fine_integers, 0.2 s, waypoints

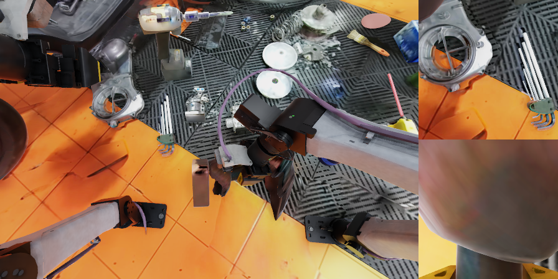R 139 -2 87, -38 37 -85, 92 27 -29, 36. L 279 357 311, 49 2 -87, 1 -100 -1, 94. Camera 78 61 563, 31 6 -95, 7 -100 -3
13909,-248,8743,-16223,-20104,-712,3646,27859,35690,31080,-30260,-116,-7907,9438

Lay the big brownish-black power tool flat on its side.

12640,663,11343,-16419,-18854,-602,58,27852,35687,31080,-30262,-116,-7906,9440
